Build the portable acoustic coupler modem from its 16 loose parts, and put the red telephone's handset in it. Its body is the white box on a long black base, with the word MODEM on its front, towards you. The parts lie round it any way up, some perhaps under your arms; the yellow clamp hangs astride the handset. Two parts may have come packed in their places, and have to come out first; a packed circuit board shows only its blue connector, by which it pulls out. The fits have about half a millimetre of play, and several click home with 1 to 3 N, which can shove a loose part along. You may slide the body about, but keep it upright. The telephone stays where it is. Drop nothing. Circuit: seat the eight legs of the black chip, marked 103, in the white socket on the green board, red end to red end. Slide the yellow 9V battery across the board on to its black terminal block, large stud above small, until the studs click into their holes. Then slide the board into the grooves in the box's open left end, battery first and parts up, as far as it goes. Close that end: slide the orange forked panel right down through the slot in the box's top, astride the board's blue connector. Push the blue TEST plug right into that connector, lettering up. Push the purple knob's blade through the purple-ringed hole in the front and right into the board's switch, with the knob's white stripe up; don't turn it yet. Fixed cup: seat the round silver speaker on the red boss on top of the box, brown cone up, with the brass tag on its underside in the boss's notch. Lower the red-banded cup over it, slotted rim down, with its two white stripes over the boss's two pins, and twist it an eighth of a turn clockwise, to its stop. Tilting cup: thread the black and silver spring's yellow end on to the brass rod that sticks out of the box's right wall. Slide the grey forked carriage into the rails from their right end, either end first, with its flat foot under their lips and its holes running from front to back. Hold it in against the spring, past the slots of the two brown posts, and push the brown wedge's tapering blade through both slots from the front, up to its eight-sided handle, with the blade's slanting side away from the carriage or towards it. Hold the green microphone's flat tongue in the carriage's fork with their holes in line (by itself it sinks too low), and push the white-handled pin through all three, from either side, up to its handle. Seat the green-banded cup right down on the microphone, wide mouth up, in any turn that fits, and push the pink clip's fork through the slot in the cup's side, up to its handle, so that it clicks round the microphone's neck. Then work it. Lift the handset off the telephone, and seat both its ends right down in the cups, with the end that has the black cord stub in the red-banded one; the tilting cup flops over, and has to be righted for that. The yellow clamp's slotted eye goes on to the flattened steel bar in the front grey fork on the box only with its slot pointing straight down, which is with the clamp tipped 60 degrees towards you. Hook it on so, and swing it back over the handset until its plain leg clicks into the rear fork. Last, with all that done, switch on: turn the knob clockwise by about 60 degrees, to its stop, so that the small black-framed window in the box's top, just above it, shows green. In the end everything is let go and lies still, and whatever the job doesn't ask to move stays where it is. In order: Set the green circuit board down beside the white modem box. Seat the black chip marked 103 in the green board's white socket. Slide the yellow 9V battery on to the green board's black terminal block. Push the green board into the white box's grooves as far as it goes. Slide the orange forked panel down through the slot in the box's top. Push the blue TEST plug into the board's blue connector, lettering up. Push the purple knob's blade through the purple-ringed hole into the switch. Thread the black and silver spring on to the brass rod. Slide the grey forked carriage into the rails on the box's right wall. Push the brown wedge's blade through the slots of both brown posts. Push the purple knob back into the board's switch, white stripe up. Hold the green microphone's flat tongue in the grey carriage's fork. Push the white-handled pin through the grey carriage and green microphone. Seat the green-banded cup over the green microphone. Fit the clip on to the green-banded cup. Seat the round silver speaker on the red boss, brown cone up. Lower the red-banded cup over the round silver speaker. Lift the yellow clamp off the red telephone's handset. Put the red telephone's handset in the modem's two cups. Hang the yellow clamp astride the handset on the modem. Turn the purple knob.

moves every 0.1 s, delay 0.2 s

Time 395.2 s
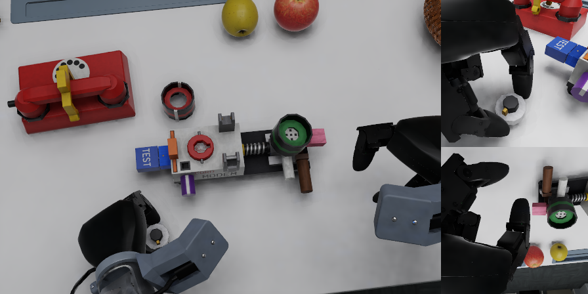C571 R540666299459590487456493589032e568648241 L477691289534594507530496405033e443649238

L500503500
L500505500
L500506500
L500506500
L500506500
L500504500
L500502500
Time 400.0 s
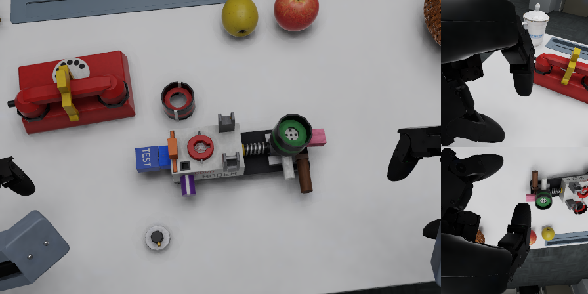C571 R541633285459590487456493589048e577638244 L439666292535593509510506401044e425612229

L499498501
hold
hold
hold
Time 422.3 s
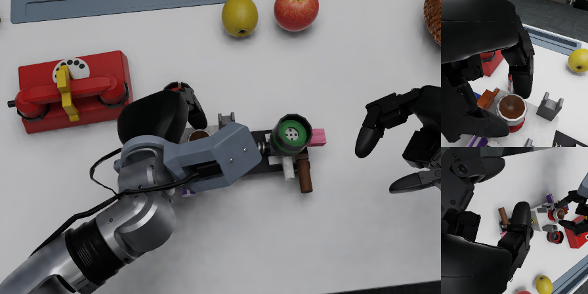C571 R537640296425540447453526585044e584616253 L492673317543590501501501400033e449644263

R511493507516498488500
R507496508515498488500
R504500507515498488500
R502502507515498488500
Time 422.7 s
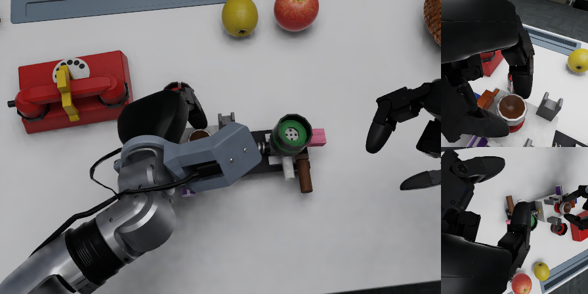C571 R539640297432555452453518586044e585613251 L492673317543590501501501400033e449644263

R503500506511499491500
R504498506508501494500
R506497505505501497500
R506497505504501497500
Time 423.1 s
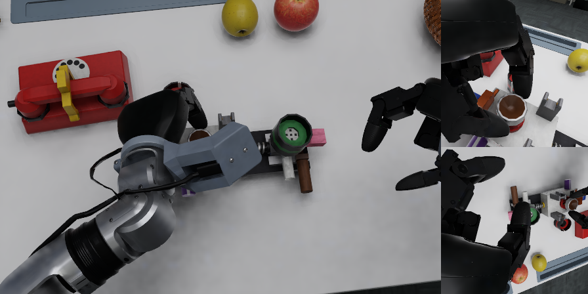C571 R538642297438565456452512587044e585613251 L492673317543590501501501400033e449644263

R506496506503501497500
R506497506503502497500
R505497504502502498500
R503498503
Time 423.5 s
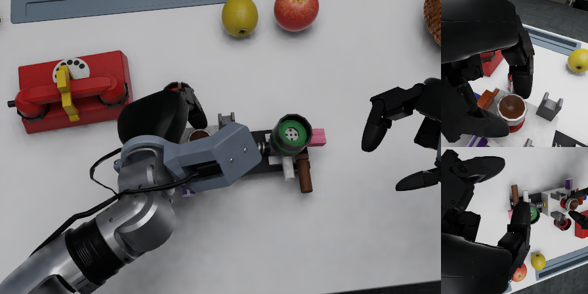C571 R539642297439566457451511587044e585612251 L492673317543590501501501400033e449644263

R502499502
hold
hold
hold
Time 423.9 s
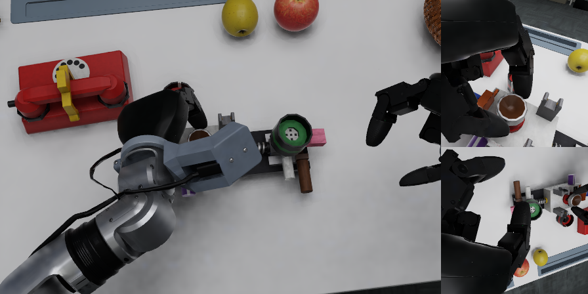C571 R540641298439568459453511587044e585612251 L492673317543590501501501400033e449644263

hold
L500501499
L500502499499500500490
L500503499
L500504499498499500490
L500504498
L500505498
L500504498
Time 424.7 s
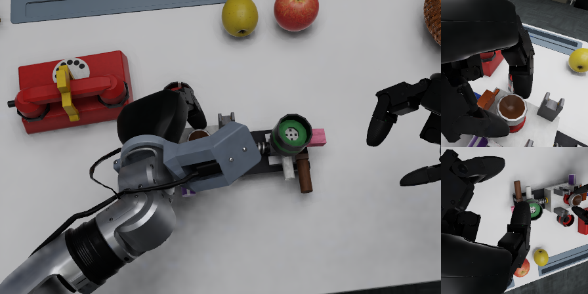C571 R540642298439568459453511587044e585612251 L492673317543590501501500400033e449644263

L500504498
L501503499
L501503499
L501503499
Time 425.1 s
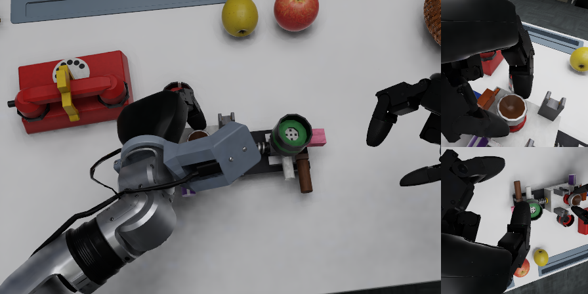C571 R540642298439568459453511587044e585612251 L492674317542591500501500400033e449644263

L501503499
L501503499
L501503499
hold
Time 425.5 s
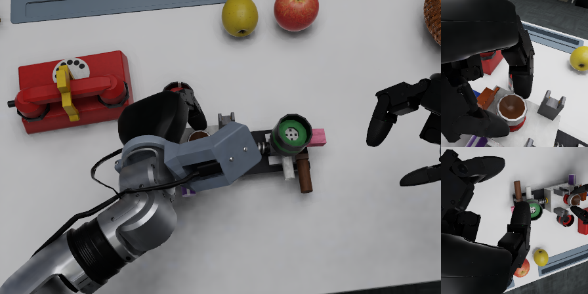C571 R540642298439568459453511587044e585612251 L492675317543590500501500400033e449644263

hold
L500502499
L500503499
L500503499
L500502499
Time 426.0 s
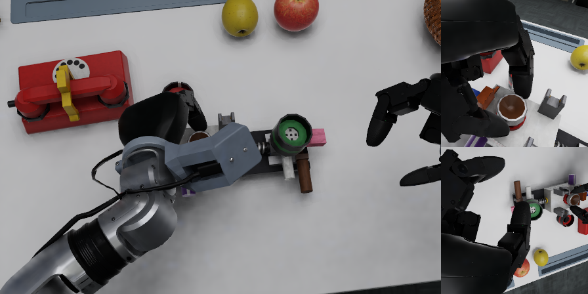C571 R540642298439568459453511587044e585612251 L492675317543590500502500400033e450645263

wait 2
L500502499
L500504498499500501490
L500505498
L500505498498500501490
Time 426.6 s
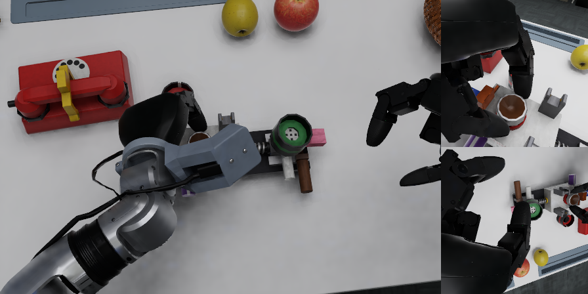C571 R540642298439568459453511587044e585612251 L492675317543590501502500400033e450645263

L499506498
L499506497498499501490
L499505497
L499505497
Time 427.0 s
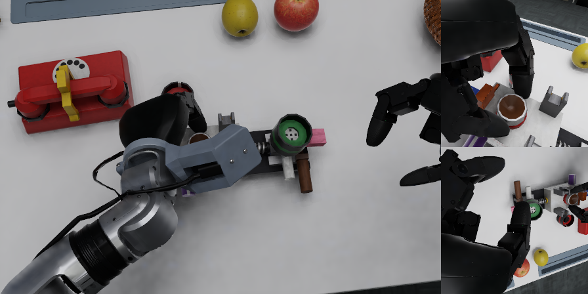C571 R540642298439568459453511587044e585612251 L492676317543590500502500400033e450645263

L499505497
L499505497
L499505497
L499505497
L499505497
L499505497
L499505497
L499505497
L499505497
L499505497
L499505497
L500502498499500501539
L500500499500500500539
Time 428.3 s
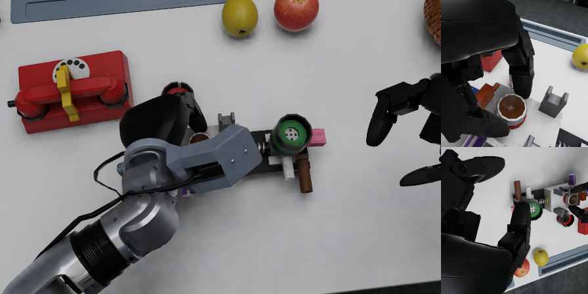C571 R540642298439568459453511587044e585612251 L492676317542591501502500400033e450645263

L500499500500500500531
L501498501501501500519
L499491501501500500513
L497484501501500500509
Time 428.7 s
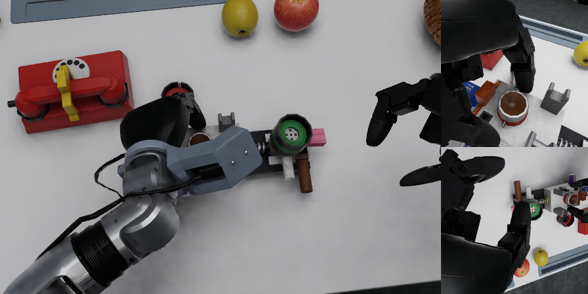C571 R540642298439568459453511587044e585612251 L492677316542591500502498400058e450645263

L495479504502503505507
L495477506502507509506
L494482515502510513505
L493487523502511515505
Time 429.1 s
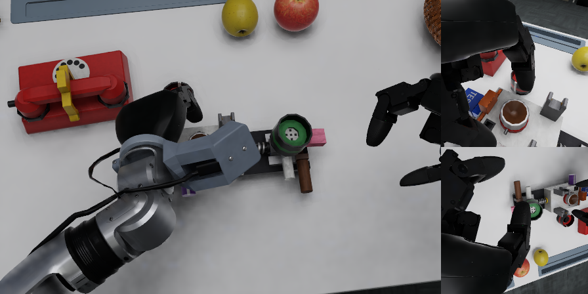C571 R540642298439568459453511587044e585612251 L491671317538592499499500400062e448641266

L491498533502510515505
L489506538502509514505
L489509533502507511505
L491512529502507510505
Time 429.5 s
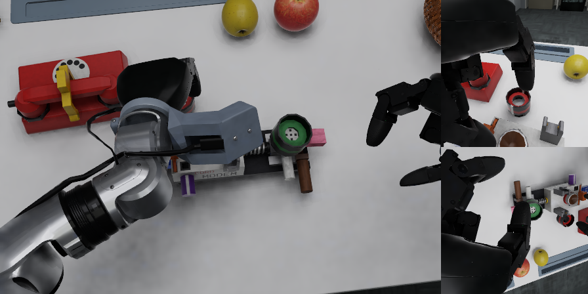C571 R540642298439568459453511587044e585612251 L489670326522597497486500401063e449634273

L492514525502507509500
L492514524503506509500
L491510522503504508500
L493504515503502505500
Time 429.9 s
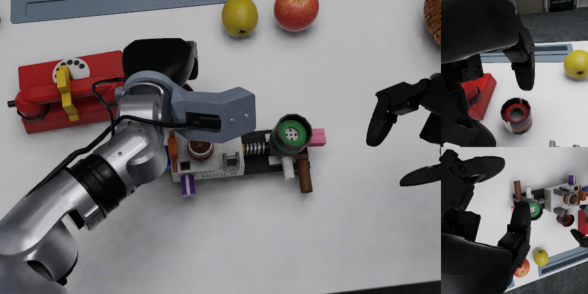C571 R540642298439568459453511587044e585612251 L487676334512599495477498403063e453632277

L495503511503502505500
L496504508503503505500
L496505508503503506500
L496503508503503505500
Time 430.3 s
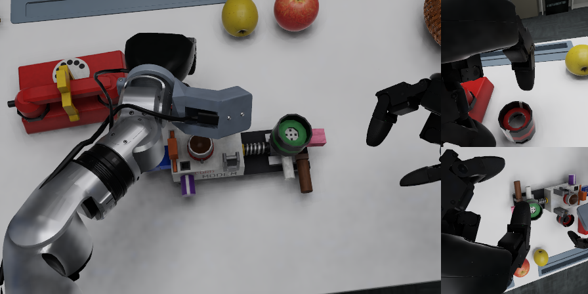C571 R540642298439568459453511587044e585612251 L485679337506600496473498404063e456632278

L497502508503503505500
L497501508503502505500
L497502508503502505500
L497500507503502504500
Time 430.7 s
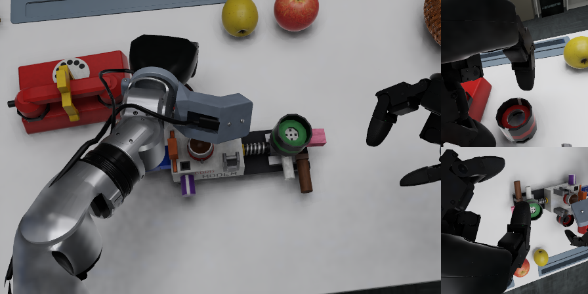C571 R540642298439568459453511587044e585612251 L485683337501600496469497405063e458633279

L497497507502501502500
L497495506
L498494506
L499494505
